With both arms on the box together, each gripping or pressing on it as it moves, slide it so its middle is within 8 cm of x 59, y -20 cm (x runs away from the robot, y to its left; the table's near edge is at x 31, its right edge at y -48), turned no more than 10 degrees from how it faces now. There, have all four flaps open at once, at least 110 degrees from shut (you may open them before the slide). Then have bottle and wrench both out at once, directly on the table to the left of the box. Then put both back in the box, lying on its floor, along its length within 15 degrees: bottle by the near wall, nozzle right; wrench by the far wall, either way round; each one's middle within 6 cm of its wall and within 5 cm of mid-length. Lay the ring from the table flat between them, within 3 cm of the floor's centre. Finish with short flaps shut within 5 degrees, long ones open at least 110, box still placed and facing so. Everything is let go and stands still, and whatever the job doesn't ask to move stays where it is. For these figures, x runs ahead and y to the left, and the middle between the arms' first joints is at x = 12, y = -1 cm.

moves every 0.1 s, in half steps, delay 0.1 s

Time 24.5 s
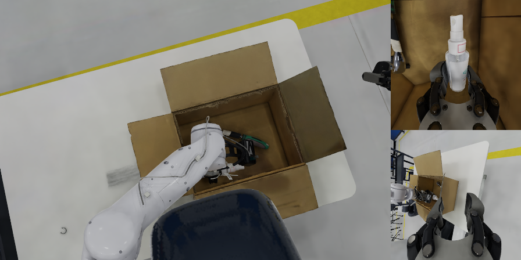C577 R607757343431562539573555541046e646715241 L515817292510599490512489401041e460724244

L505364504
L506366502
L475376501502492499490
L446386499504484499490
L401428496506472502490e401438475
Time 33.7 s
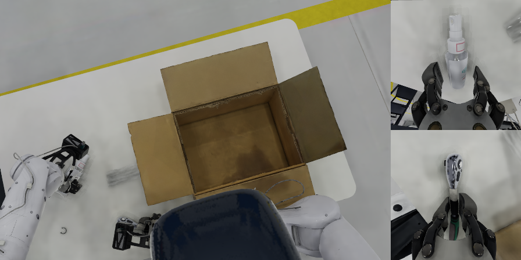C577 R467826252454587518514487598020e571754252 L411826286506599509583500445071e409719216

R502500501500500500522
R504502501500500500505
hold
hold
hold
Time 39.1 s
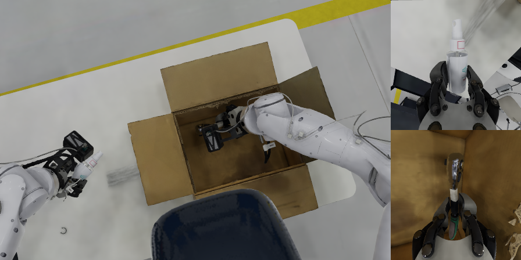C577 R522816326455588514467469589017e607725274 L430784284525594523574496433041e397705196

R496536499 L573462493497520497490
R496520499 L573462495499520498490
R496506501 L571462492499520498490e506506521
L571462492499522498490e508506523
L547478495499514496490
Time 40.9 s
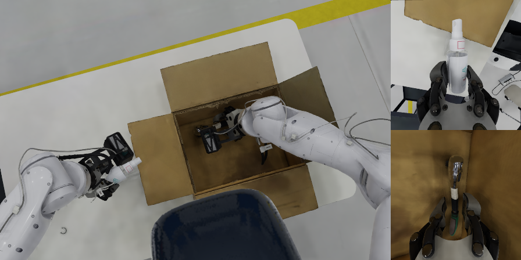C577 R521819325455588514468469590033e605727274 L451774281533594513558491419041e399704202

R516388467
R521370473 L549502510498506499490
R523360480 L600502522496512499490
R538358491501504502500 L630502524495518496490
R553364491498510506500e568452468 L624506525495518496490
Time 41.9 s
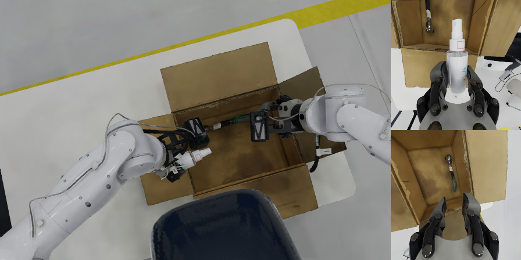C577 R549765318448583520496475597033e640703255 L496774291538593501540484409041e421708232

R642456501489544517500 L620512523493516496490
R645474497488544519500 L607542517492514498490
R645490491489542522500 L596570514496512499490
R643514484491538524500 L558606501496506501490
R637530480490536526500 L532622491
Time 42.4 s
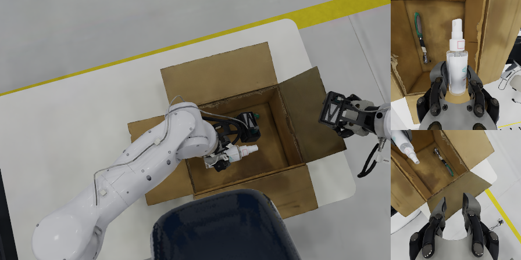C577 R581756318441574533535487593033e652689231 L523783296540591492527480406041e444714244

R633544475490534526500e500450452 L513632485
R629548474491532529500e496458472 L514628481
R575574466498522527500 L515618477e539564480
R519594464506514523500 L514608475e540560478
R457594462509500519500 L515580479
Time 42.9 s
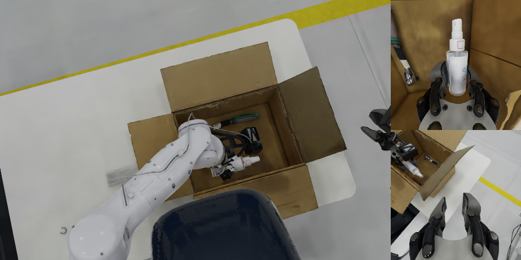C577 R605766314432556548558500582033e653681222 L527813293539592492527480406041e455727242

R432584469512494514500 L505558489
R449550481506494508500 L499536496
R481522486 L501524496
R501504496 L503512497
R501504496 L502506494
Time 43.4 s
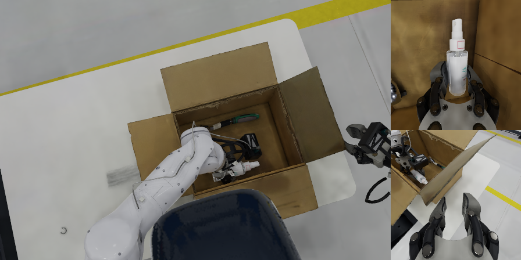C577 R596779310427547550556499583033e653687228 L528824292539591491527479406041e461732240

R501504496 L502504494
R501504496 L502504494
R501502496 L501504496
L501504496
L501502496
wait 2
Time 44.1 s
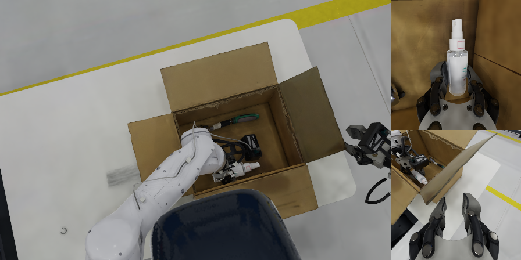C577 R596779309427547550556500583033e653687228 L529824291539591491527479406041e461732240

hold
hold
L500500500500500500514
L500500500500500500512
L499472502500500500509
L498442506
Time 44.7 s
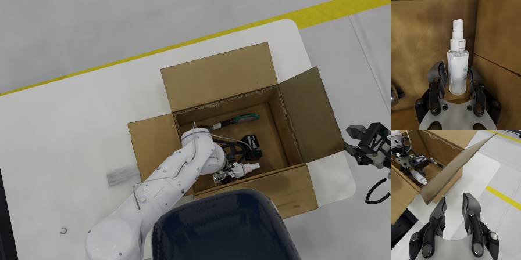C577 R596779309427547550556500583033e653687228 L528824291539592491527479406051e460732240

L498408520
L495392530
L489372530
L485360523
L462364508504504499500e439454503
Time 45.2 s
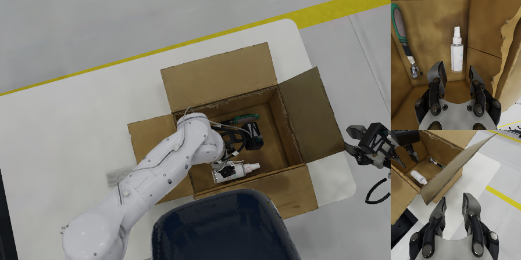C577 R596779309427547550556500583033e653687228 L526800295539592490527478406051e451723243

L443374495506508502500e429452493
L409420475507514504500
L389456460508520509500
L372486445507520511500
L377490444508520509500e402460444
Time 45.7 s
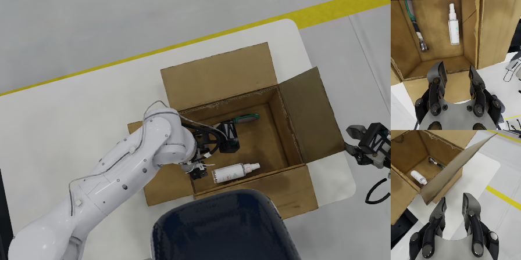C577 R596779309427547550556500583033e653687228 L504779289534594490518483403051e431713238

L373496441507520511500e410456438
L373496443507522512500
L373498441505522512500
L375496444505520510500
L374498446507518511500
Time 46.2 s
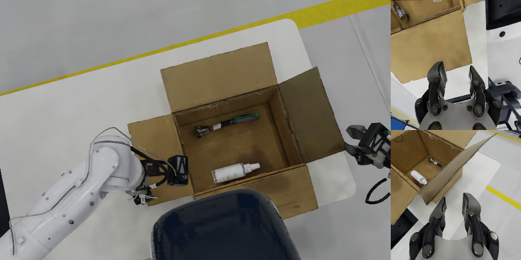C577 R596779309427547550556500583033e653687228 L471778275523597490501490401051e410705221

L375500444507520511500e456378431
L379518443505520510500e477334451
L354538431504522514500e488346448
L339570418502520515500e481420432
L347588417500520515500e474486426
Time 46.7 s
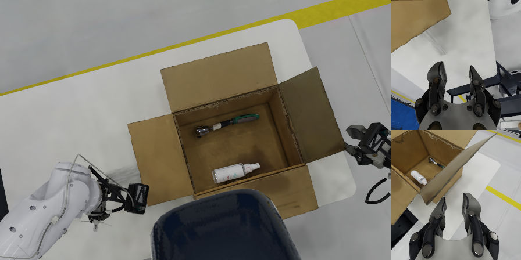C577 R596779309427547550556500583033e653687228 L445782265514599495485497401051e401687207

L374602425501518511500
L401602441502514509500
L418602453500512506500e496522493
L425600459500512506500e502516513
L448600470500506506500
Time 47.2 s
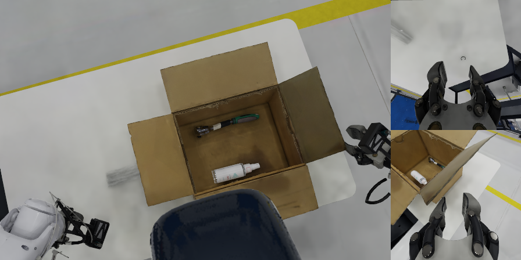C577 R596779309427547550556500583033e653687228 L417807251504600498469499405051e397691197

L476598482
L493558494
L496516501
L498498508
L500498506
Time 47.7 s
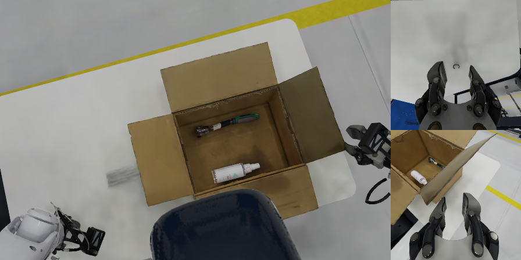C577 R596779309427547550556500583033e653687228 L412822247502600497468498405051e399696202

L501498504
L501498504
hold
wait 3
L486516504500502500480
L472530508500502500480
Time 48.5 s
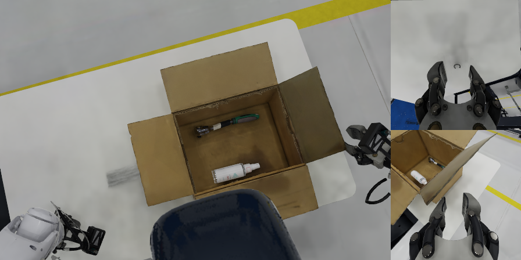C577 R596779309427547550556500583033e653687228 L412822248503600497468498405048e399696203

L472530504498500499487
L479522502
L485514500
L490512499
L494510498
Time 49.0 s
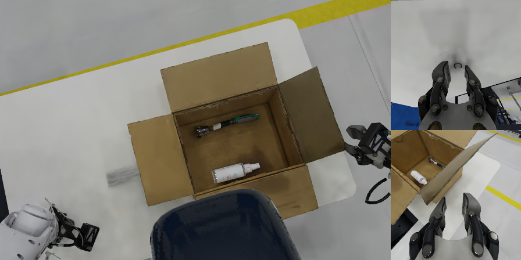C577 R596779309427547550556500583033e653687228 L407827250503600497468498405032e400699206

L497510497
L499506498
L499506496
L500506494
L500506494
L500506494
L499506496
L500506494
L500506494
L500506494499500502477
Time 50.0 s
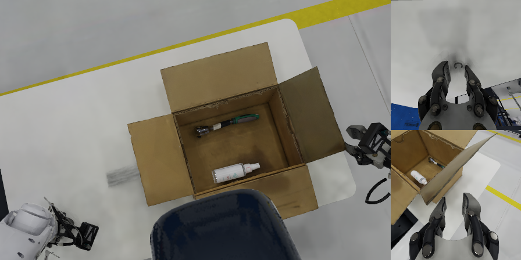C577 R596779309427547550556500583033e653687228 L407828250503600497468498405032e401699207

L500506494499500502477
L500500500
L500500500500500500513
L502498501501500498515
L500498500500500500510
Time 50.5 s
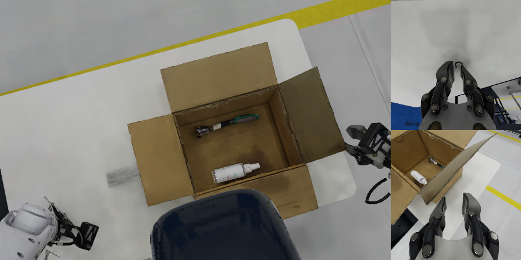C577 R596779309427547550556500583033e653687228 L407827251503600497468498405018e401699207

hold
hold
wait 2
L504502493
L508504488
L505504491
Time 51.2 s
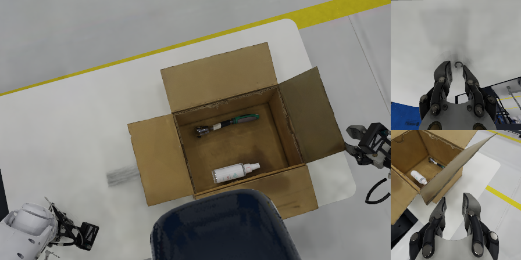C577 R596779309427547550556500583033e653687228 L407827250503600497468498405024e400699206

L499506496
L497508497
L494508498
L496504499
L499502498
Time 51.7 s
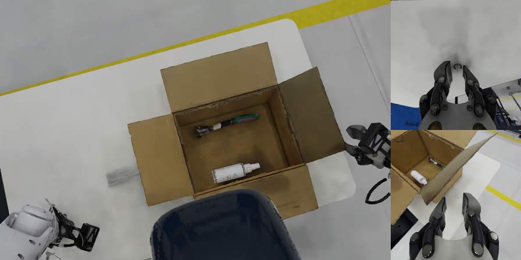C577 R596779309427547550556500583033e653687228 L407828250503600497468498405024e400699206

L499502498
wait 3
L499504498
L501504498
L501504498
L499504498
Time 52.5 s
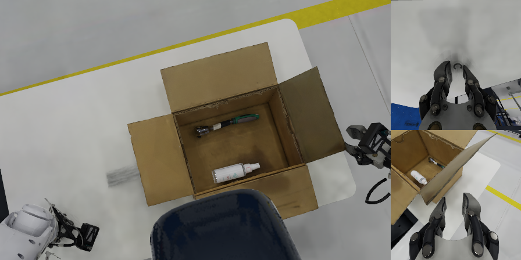C577 R596779309427547550556500583033e653687228 L407828250503600497468498405024e400699206

L499504498
L499504498
L499504498
L499504498
L499504498
L499504498
L499504498
L499502498
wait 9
L499498498
L499494498
L499492498
L500494500
L500500500
L500502500
L498506499
